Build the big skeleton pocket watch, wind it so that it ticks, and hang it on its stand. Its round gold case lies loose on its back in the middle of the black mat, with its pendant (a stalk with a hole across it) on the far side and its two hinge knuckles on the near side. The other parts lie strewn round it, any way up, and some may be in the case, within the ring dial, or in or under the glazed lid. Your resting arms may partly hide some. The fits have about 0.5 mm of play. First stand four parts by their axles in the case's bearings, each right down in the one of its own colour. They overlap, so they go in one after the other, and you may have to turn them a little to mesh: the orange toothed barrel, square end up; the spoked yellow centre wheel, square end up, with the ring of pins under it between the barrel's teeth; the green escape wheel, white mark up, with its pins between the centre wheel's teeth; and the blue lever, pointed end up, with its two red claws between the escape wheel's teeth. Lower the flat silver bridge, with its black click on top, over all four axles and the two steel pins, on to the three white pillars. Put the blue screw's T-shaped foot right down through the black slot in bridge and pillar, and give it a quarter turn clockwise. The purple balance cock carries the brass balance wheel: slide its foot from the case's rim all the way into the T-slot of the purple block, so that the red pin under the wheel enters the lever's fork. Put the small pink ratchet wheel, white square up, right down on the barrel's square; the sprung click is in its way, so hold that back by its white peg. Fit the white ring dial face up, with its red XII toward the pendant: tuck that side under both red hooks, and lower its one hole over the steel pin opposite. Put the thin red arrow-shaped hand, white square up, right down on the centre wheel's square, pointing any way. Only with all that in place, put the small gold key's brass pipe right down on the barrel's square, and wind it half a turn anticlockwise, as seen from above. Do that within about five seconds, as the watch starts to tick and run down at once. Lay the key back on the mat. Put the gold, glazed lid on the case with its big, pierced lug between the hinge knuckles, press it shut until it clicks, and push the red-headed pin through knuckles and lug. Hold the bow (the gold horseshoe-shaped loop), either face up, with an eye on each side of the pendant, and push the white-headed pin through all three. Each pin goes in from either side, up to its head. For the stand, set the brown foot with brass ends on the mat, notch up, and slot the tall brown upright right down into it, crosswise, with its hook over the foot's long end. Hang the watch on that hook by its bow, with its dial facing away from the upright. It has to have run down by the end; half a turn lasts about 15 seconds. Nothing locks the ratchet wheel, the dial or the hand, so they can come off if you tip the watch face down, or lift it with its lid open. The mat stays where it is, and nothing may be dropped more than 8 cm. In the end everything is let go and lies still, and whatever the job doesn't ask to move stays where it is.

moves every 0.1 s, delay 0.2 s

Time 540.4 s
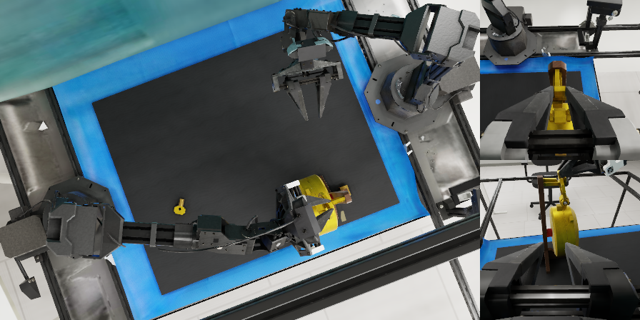C586 R540771294520518404402499479021 L550766246584544532535500406013

L500502501
hold
L500502501
L500502501
L500502501
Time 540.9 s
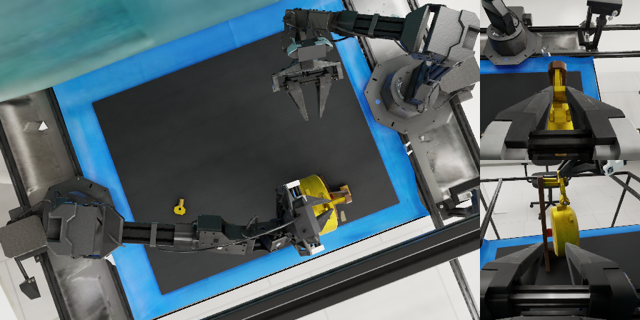C586 R540771294520518404402499479021 L550766246584544532535500406013

hold
hold
hold
hold
L500502501
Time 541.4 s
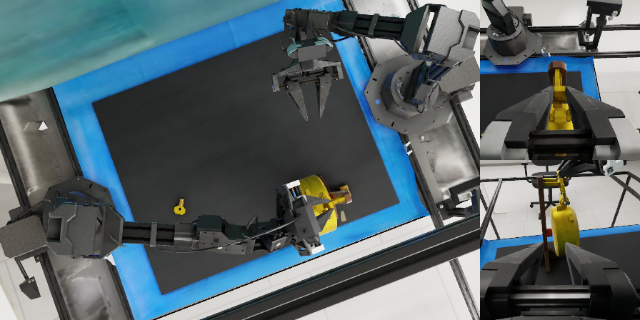C586 R540771294520518404402499479021 L550766246584544532535500406013

hold
L500502501
L500502501
hold
hold
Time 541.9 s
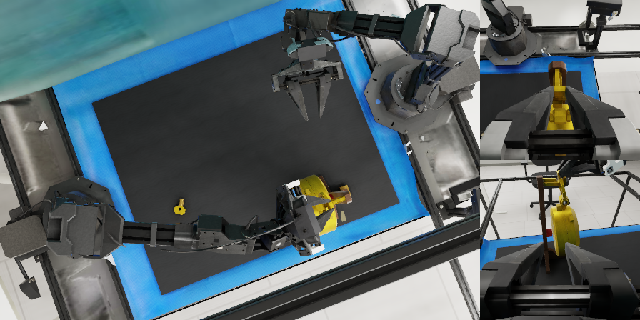C586 R540771294520518404402499479021 L550766246584544532535500406013

hold
hold
hold
hold
hold
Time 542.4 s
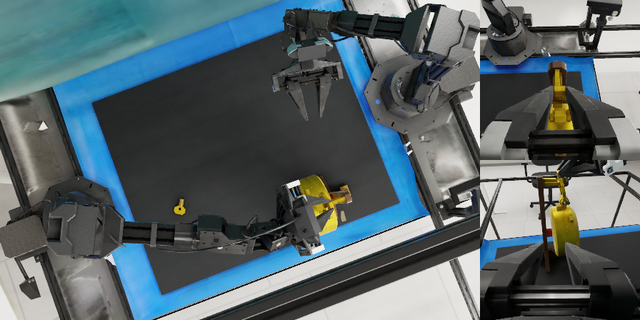C586 R540771294520518404402499479021 L550766246584544532535500406013

hold
hold
hold
hold
hold
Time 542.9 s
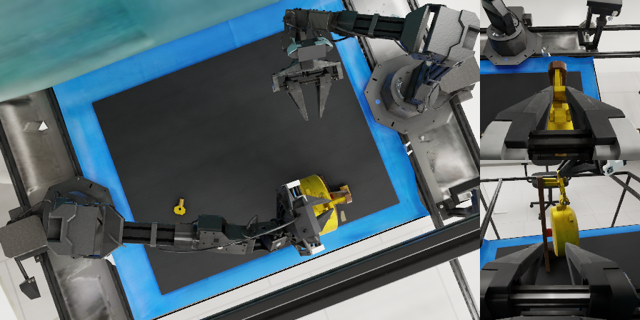C586 R540771294520518404402499479021 L550766246584544532535500406013

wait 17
L500500500500500499519
L500500500500500499519
L499499500500500500515
L500495495
L500496492
L500496493
L500496494
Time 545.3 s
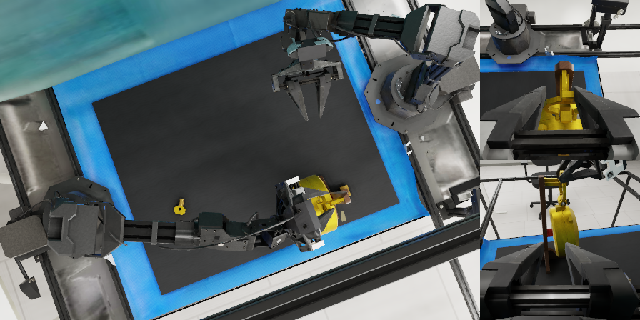C586 R540771294520518404402499479021 L549767248583545533537500407031

L491494491499499503500
L482491489499498506500
L474492486499497508500
L469493485498497509500
L462497480499496506500
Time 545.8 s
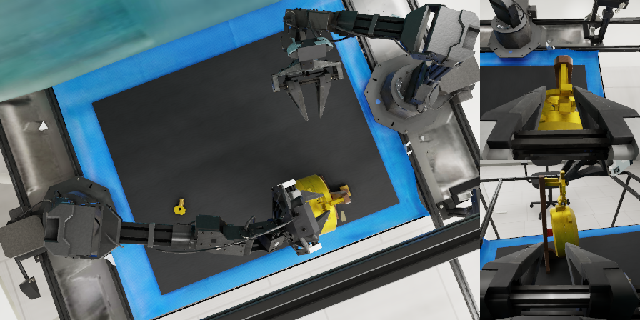C586 R540771294520518404402499479021 L546767246580550534538502408031

L457500476500496503500
L453504471501496500500
L451506470502496499500
L451508472502496497500
L450508475503496496500
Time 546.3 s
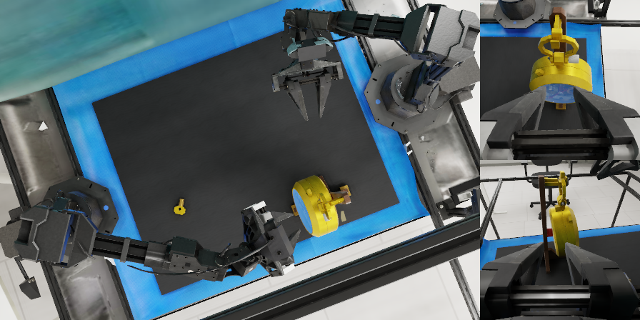C586 R540771294520518404402499479021 L526770233573556539544504411031

L449508478504497494500
L448508479504498492500
L449506482504499490500
L451505483504501489500
L463504488504501492500
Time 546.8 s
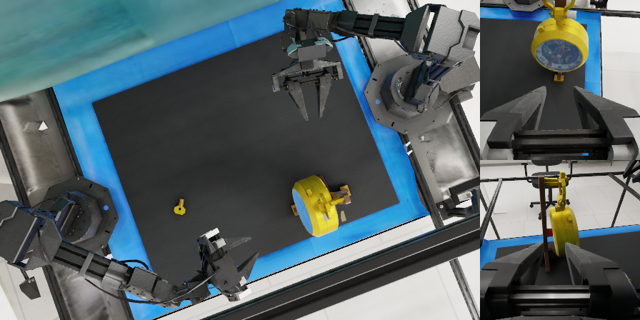C586 R540771294520518404402499479021 L504774221576549543549501413031

L473503493503501495500
L487500498502500497500
L497496500501499497500
L501497501
hold
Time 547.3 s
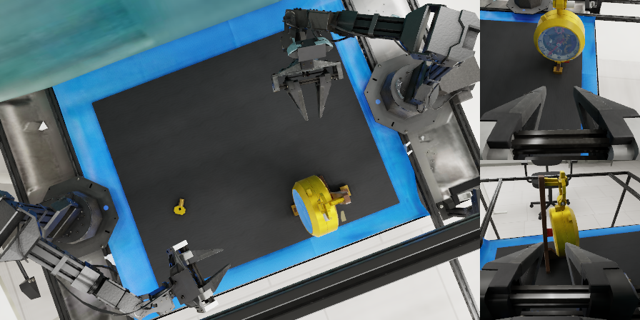C586 R540771294520518404402499479021 L493774217580541543548499412031

L502499501
hold
hold
L501502500
hold
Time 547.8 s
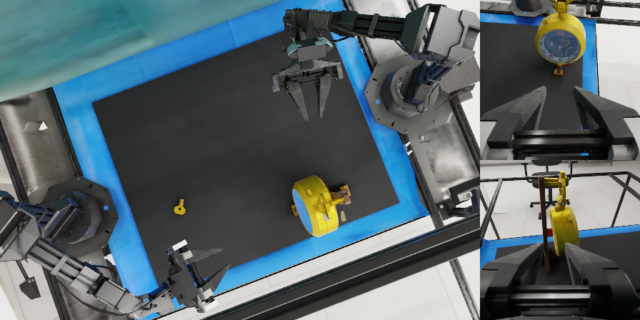C586 R540771294520518404402499479021 L493774217580540544548499412031

hold
hold
hold
hold
hold
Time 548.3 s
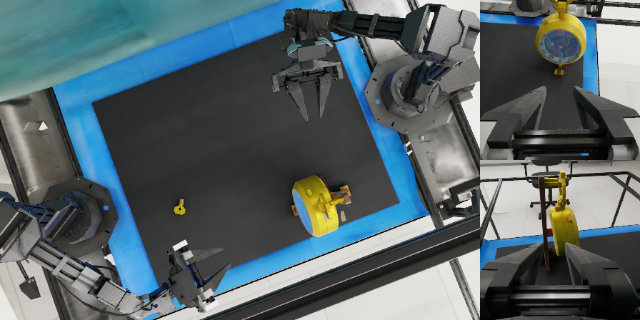C586 R540771294520518404402499479021 L493774217580540544548499413031

hold
hold
hold
hold
hold
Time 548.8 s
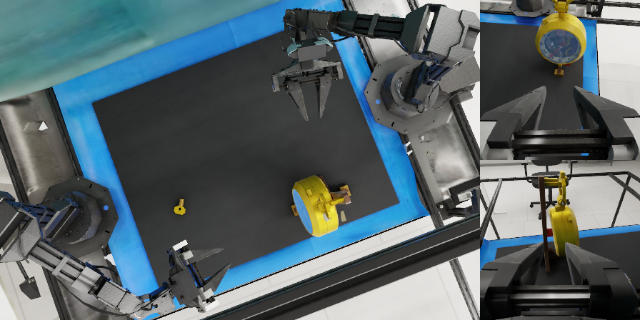C586 R540771294520518404402499479021 L493774217580540544549499413031

hold
hold
hold
hold
hold
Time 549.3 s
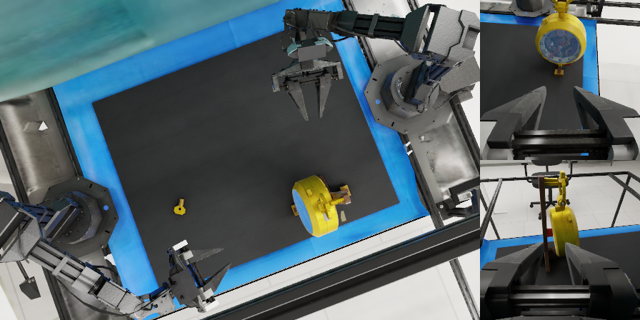C586 R540771294520518404402499479021 L493774217580540544549499413031

done
